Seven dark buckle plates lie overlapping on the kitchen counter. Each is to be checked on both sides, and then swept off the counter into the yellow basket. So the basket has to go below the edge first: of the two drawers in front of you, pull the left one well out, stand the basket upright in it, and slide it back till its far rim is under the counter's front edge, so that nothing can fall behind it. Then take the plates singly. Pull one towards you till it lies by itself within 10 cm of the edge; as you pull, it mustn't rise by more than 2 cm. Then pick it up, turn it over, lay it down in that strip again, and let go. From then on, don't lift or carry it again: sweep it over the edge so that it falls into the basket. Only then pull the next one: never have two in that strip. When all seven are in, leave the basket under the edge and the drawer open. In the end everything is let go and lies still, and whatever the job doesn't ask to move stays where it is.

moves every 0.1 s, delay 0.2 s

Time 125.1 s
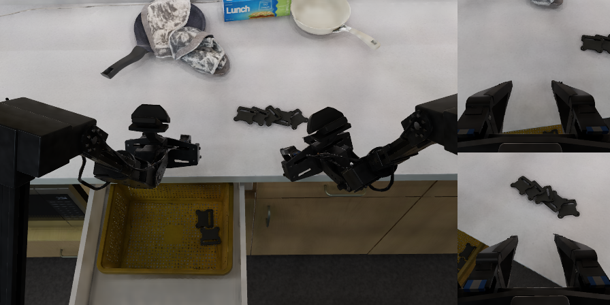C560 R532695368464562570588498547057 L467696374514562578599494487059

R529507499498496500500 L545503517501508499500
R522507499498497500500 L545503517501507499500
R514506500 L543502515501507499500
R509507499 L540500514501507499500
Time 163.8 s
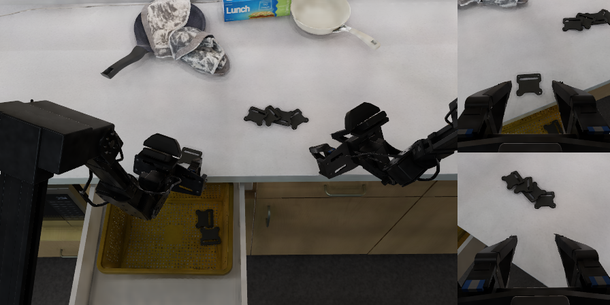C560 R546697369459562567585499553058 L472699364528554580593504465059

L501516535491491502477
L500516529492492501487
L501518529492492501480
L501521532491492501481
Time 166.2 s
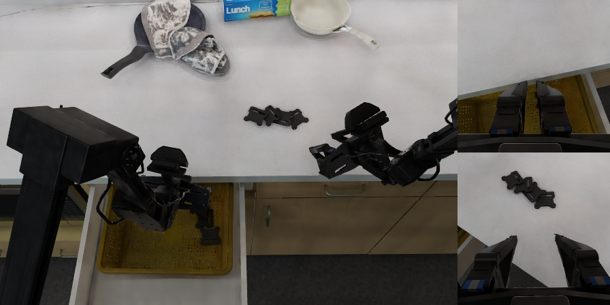C560 R546697369459562567585499553058 L470707355513567573598503480013

L524499517502505498505
L528500521503506497510
L532503524503507497510
L531504524502506497506
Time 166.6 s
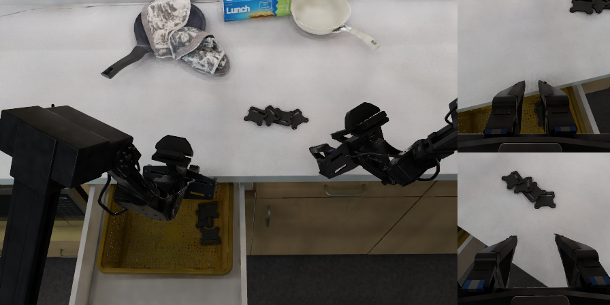C560 R546697369459562567585499553058 L475704360518565574597501476021

L533504524502506497511
L535504526502507497510
L533504523502507497506
L533504524502506496511
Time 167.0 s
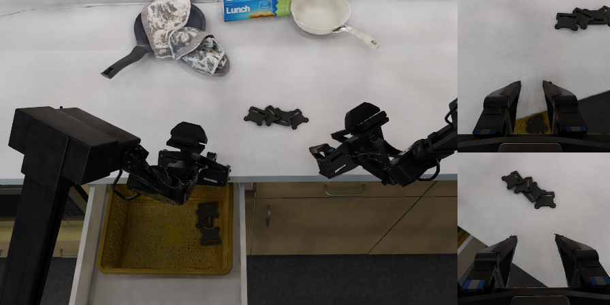C560 R546697369459562567585499553058 L484703368524562575595499470035

L535503526503506496510
L533503524503507497506
L531502522503506497511
L528502520502505497510
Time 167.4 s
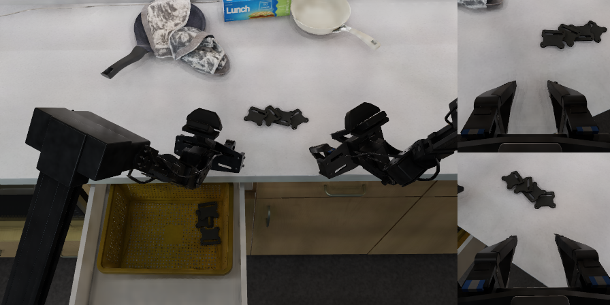C560 R546697369459562567585499553058 L493703377531558575593497464047

L526501518502505497506
L523502514501504497500
L519502511501504498500
L515501508501503499500
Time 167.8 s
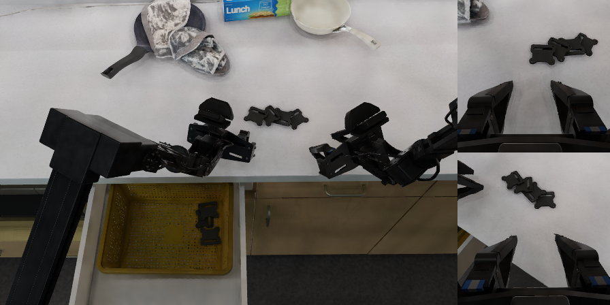C560 R546697369459562567585499553058 L501704384537556574591495459056

L513501507501502499505
L513500506501502498505
L514500507501502498500
L513501506501502499500
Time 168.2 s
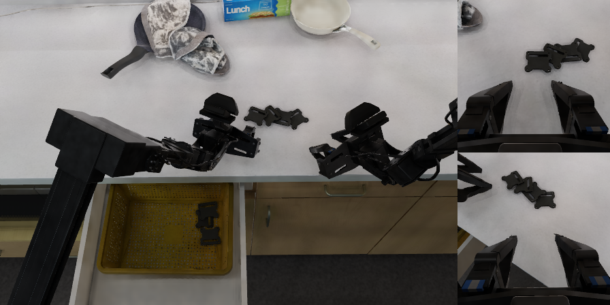C560 R546697369459562567585499553058 L504704387539555574590494457059

L513500507502502499500
L512501505
L511500503
L510500501
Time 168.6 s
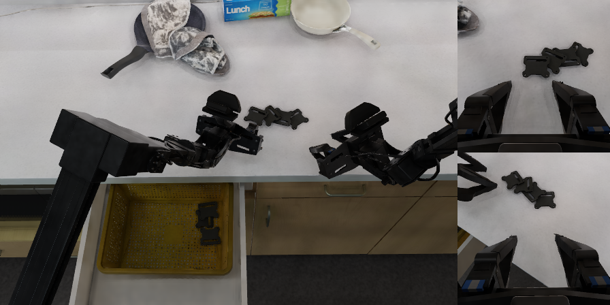C560 R546697369459562567585499553058 L505704389540554574590494456060

L508500500
L508500501
L508500501
L507500500
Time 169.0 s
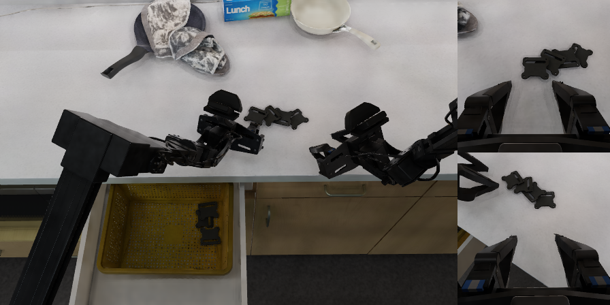C560 R546697369459562567585499553058 L506704389540554574589494456060

L504500500
L502500500
hold
hold
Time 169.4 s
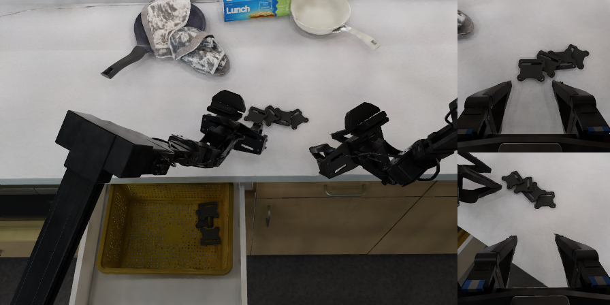C560 R546697369459562567585499553058 L508704389541553574589494454060

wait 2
L506502514500501499505
L510505525499502499505
L508505525
L502506520
L499509515
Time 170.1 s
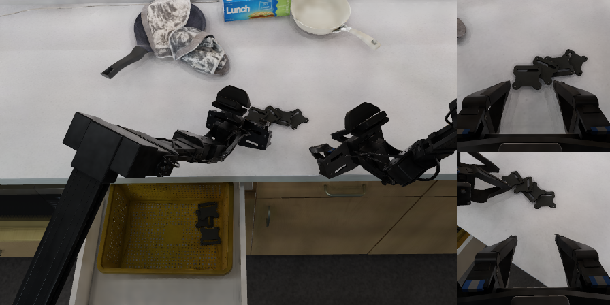C560 R546697369459562567585499553058 L512705393544553573588493453064

L497511510
L496512506
L495510504
L494508503
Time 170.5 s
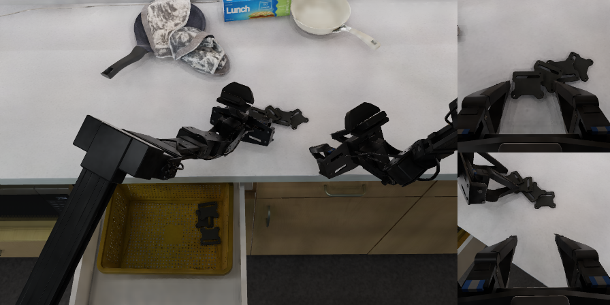C560 R546697369459562567585499553058 L514708397544553572587493452065

L493508502
L493508501
L492508500
L491507499
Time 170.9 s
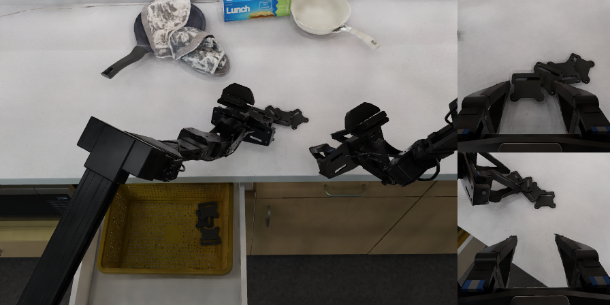C560 R546697369459562567585499553058 L514709398545552573587493452065

L491507499499499501468
L491507499499499501468
L492506499499499501479
L494506498498500502493
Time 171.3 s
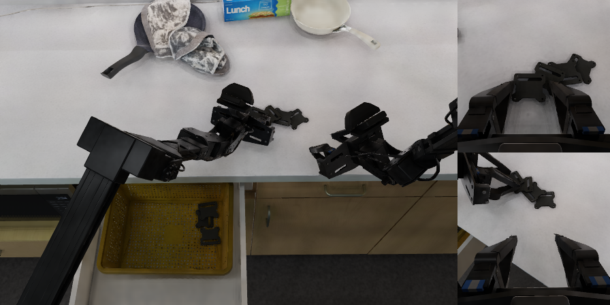C560 R546697369459562567585499553058 L514709398545551573587493452054

L494506498498500501493
L494505498499500501493
L496497501
L497488504
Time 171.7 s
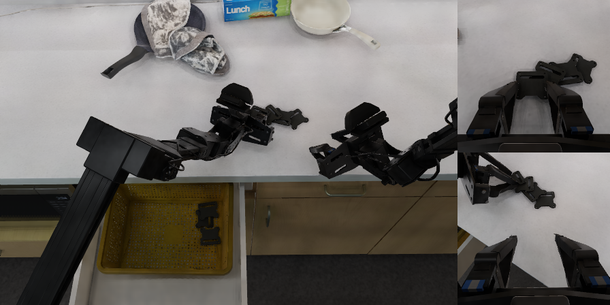C560 R546697369459562567585499553058 L514709399545551573587494451040

L498488504
L497488504
L498490503
L499490504
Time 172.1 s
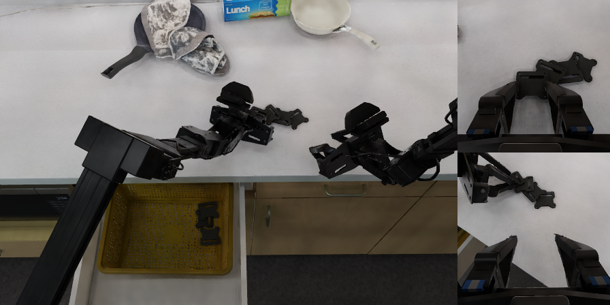C560 R546697369459562567585499553058 L513709398544553572587493452040

L499490504
L499490504
L500490504
L501490505
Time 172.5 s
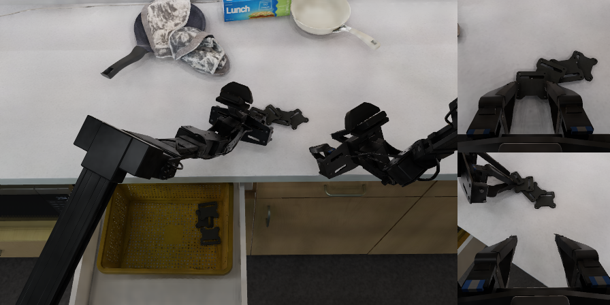C560 R546697369459562567585499553058 L513709398544554572587493452040

L501492504
L501495502
L501497501
L501498501
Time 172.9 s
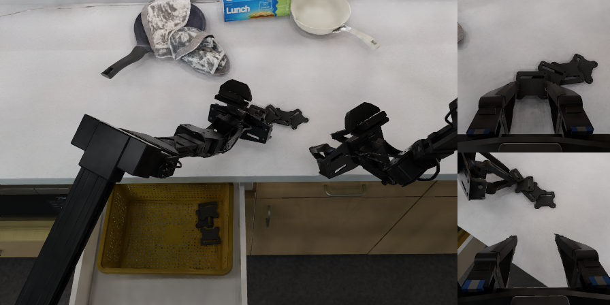C560 R546697369459562567585499553058 L512707399544553573588493452040

hold
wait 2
L499500495
L499500489500499501490
L498500475
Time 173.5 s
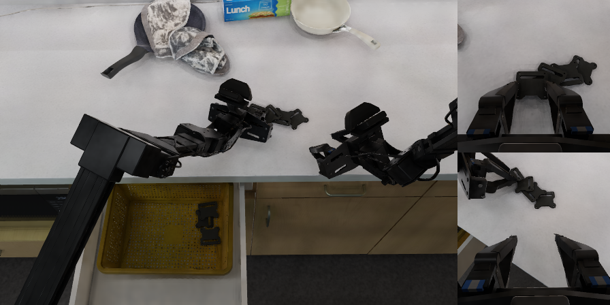C560 R546697369459562567585499553058 L512707399544553573588493452040

L498500463
L503501467500500501490
L504501464
L502502460500500502490
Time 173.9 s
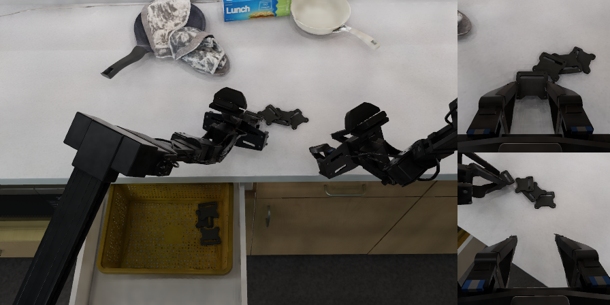C560 R546697369459562567585499553058 L509706392541553574589494455040

L501502462
L494503464501500502490
L484504464501499502490
L472505473501498503490
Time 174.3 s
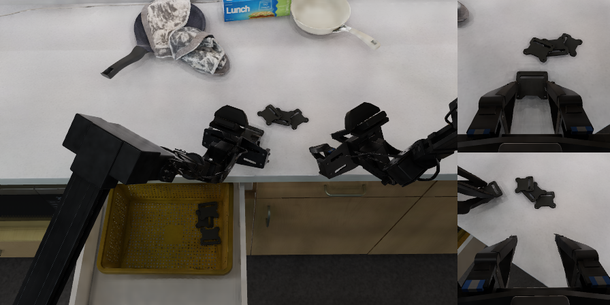C560 R546697369459562567585499553058 L508706381540553575590495456040

L465505481500498504490
L470506488500499503490
L464506493500498503490
L460507492500497503490
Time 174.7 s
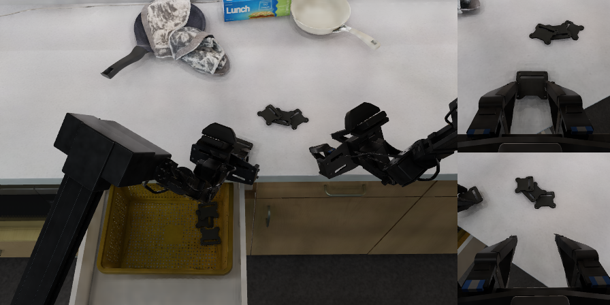C560 R546697369459562567585499553058 L500706373537552577591497458040

L465506493500497503490
L464507493500497503490
L466507492500498503490
L468507492499499503490
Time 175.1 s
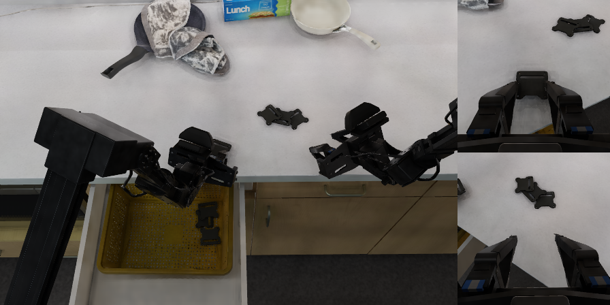C560 R546697369459562567585499553058 L489706372533552579592500461040

L476507493499499503490
L481508493499499503490
L484507493
L484507493
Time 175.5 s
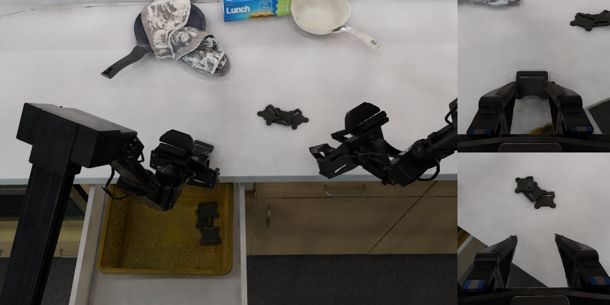C560 R546697369459562567585499553058 L478706372530551580593502464040

L487508493
L492509494
L496511493
L498514493498500502523
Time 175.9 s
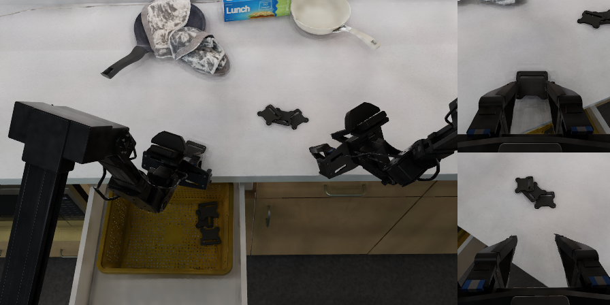C560 R546697369459562567585499553058 L474706371529551581594503465040

L497517492498500502523
L498520491497500502516
L498523490497501502500
L499520490497501501500
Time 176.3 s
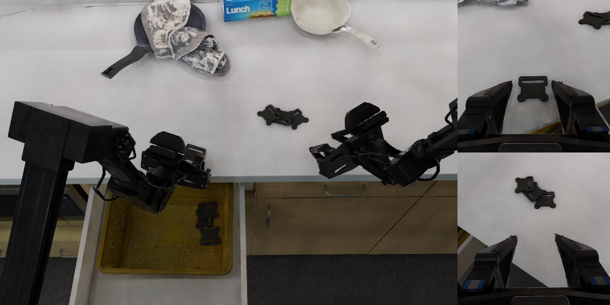C560 R546697369459562567585499553058 L474706372528551581594504465059

L499516492
L499515493
L499515493
L499515493
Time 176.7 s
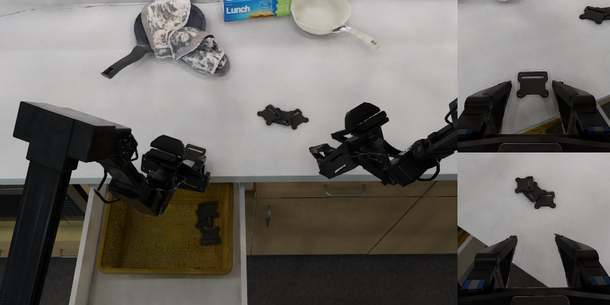C560 R546697369459562567585499553058 L474708371528551581594504465060

L499514493
L499510495
L500507495
L500507495
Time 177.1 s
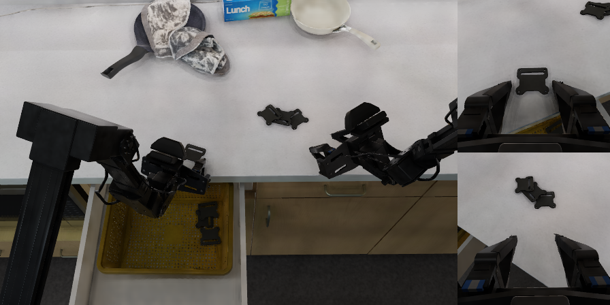C560 R546697369459562567585499553058 L473710370528552581594504465060

L500506496
L500506496
L499506496
L500506496
L500506496
L500506495
L500506495
L500506495
L499506495
L501500500
L503494504
L503497503
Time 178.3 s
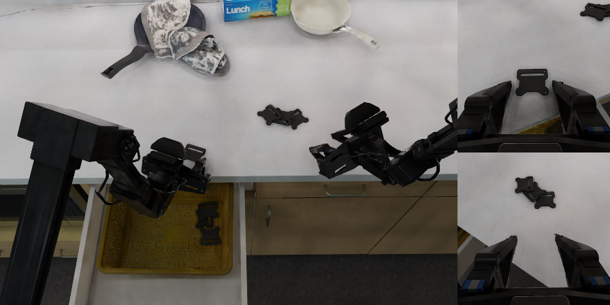C560 R546697369459562567585499553058 L474710371529551581594503465060

L502501503
L502502502
L502504501
L501507499
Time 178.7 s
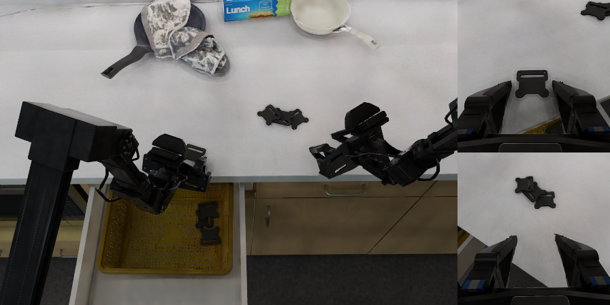C560 R546697369459562567585499553058 L474710371528553580594503465060

L500507498
L500506496
L500506495
L499506495
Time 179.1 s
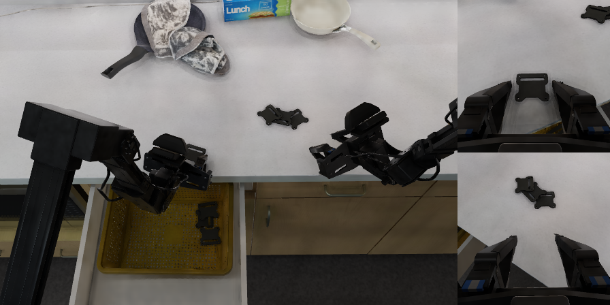C560 R546697369459562567585499553058 L474710373529551581594503465060

L499506495
L499506495
L499506495
L499506495
L499506495
L499506495
L499506495
L499506495
L499506495
L499506495498500501472
L499506495498500501472
L500506495498500501482
L502506494498501501493
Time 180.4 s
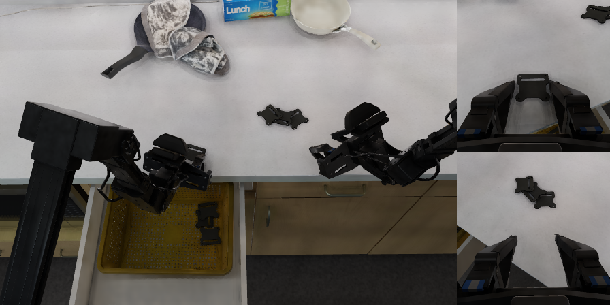C560 R546697369459562567585499553058 L474710373528551581594504465046

L502506494498501501493
L502506494498501501493
L502499494
L502493494
L501478492498501501488
L501463492
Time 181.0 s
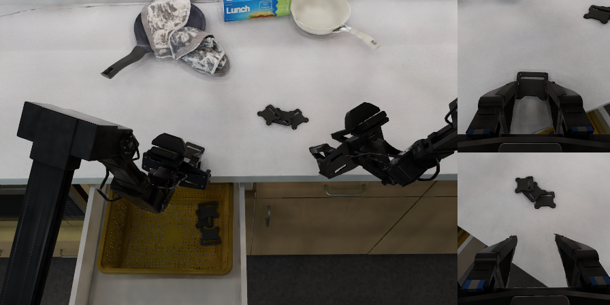C560 R546697369459562567585499553058 L473710373528551581594504466040

L502458496
L502461498
L503474499
L503484500
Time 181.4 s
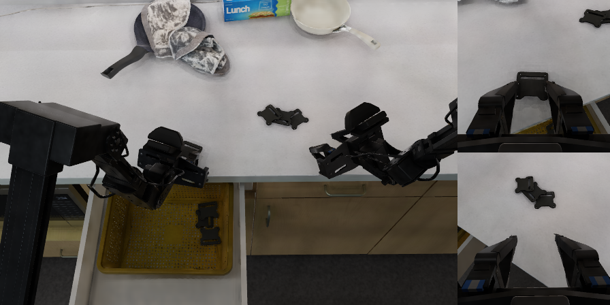C560 R546697369459562567585499553058 L472702370527554579594504465040

L503489501
L504489501
L503489501
L503491502
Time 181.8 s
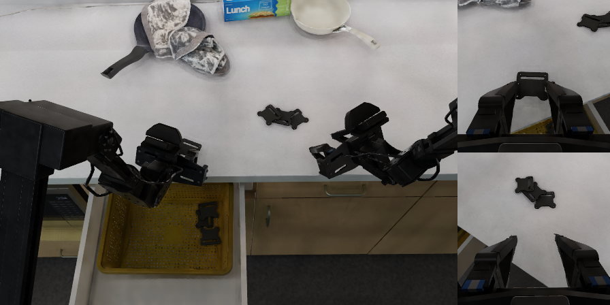C560 R546697369459562567585499553058 L472700369527555579594504465040

L501494501
L500498500
hold
hold
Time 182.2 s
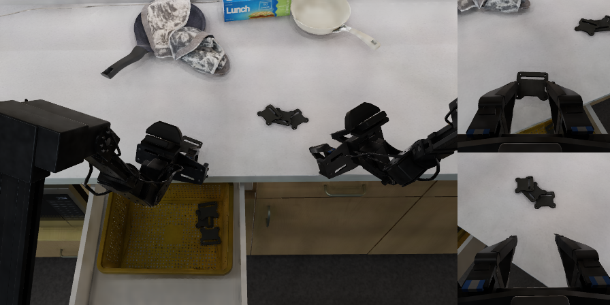C560 R546697369459562567585499553058 L473697370528553580593504465040

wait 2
L501500501494487481490
L500500501487474461490
L500500500483467450490
L498500501482466449490
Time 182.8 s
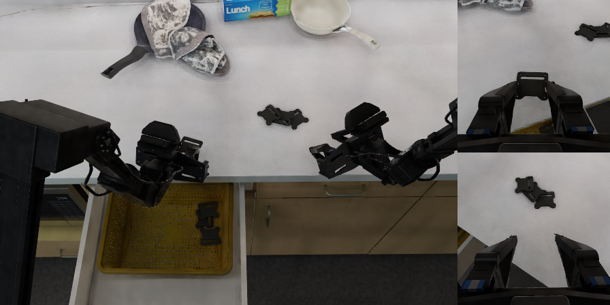C560 R546697369459562567585499553058 L473697369528553580596489474040

L497501501482466449490
L495502501481466450490
L493504501481466450490
L492505500481466450490
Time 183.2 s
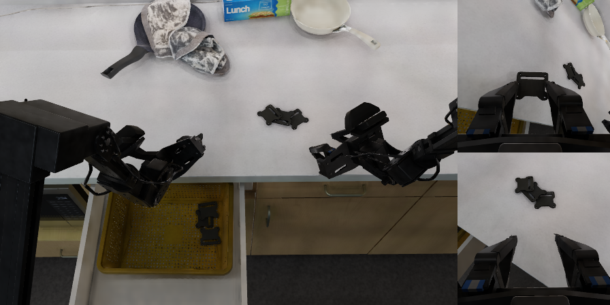C560 R546697369459562567585499553058 L476696370529552580568430520040

L493507499480466450490
L493509498480466450490
L493509497480466450490
L493509497480466450490
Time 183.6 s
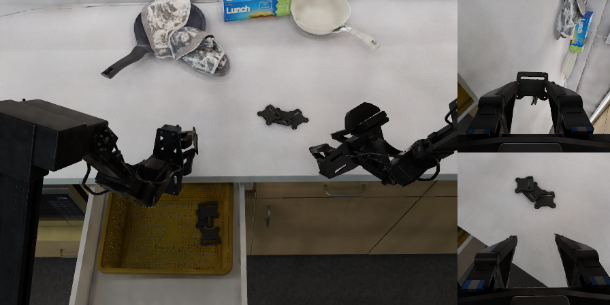C560 R546697369459562567585499553058 L476694371529551581497416554040

L494510496479466450490
L494510496479467450490
L495517495488478463490
L497523495498488477490
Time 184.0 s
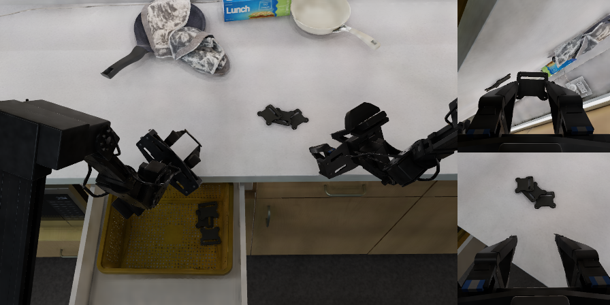C560 R546697369459562567585499553058 L475694371529551581427456553040

L497528495504493483490
L498528497506494483490
L499527498506495485490
L499526498505495487490
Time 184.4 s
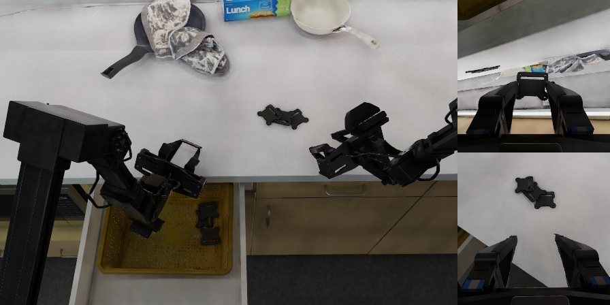C560 R546697369459562567585499553058 L474699370531543585410485540040

L499522498502497492490
L500519498500499496490
L499513499499500498522
L499510499499500499522
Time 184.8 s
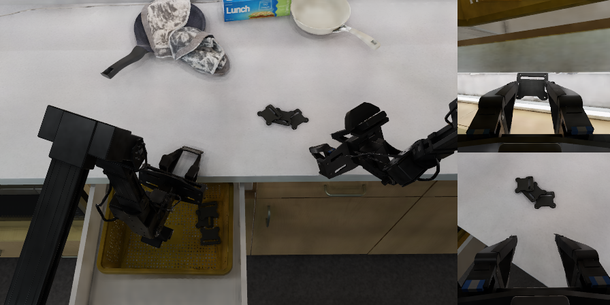C560 R546697369459562567585499553058 L474706370532534589407494536040

L498508499499499499516
L498508499
L497507499
L498508498
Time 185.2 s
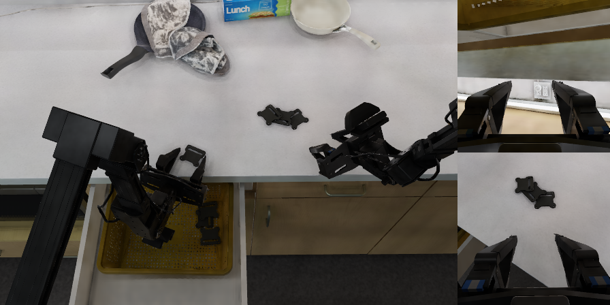C560 R546697369459562567585499553058 L474707370533533589407495536060

L498505499
L496496494499500501500
L494487488
L495481488497502507500
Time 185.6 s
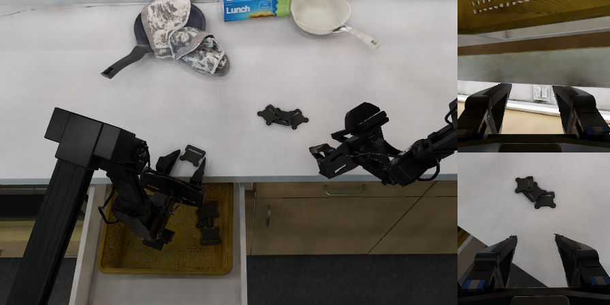C560 R546697369459562567585499553058 L474708369532534588407496536060

L497478492495504511500
L498478496494505515500
L498480496493505516500
L497483496493505515500
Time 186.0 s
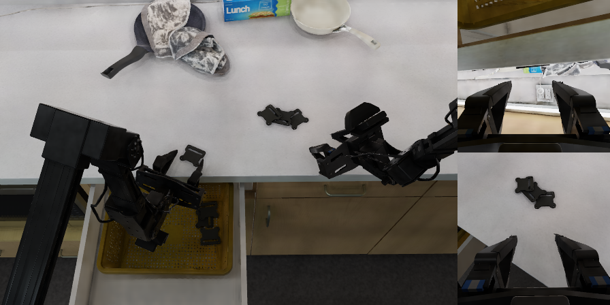C560 R546697369459562567585499553058 L473704366532540586408489539060

L498486496493504513500
L497491496503515528500
L498495497512526542500
L498497497517532550500
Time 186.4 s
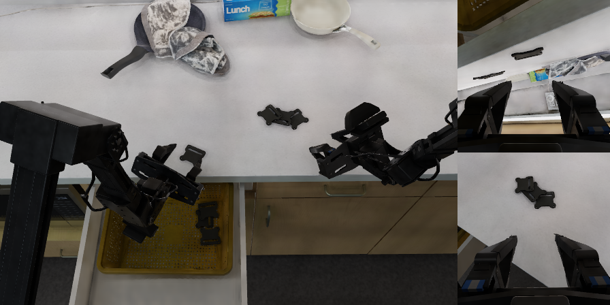C560 R546697369459562567585499553058 L473699366529551581415474546060

L497497499518533551500
L495497500518533552500
L495497500518533552500
L495496501518533552500
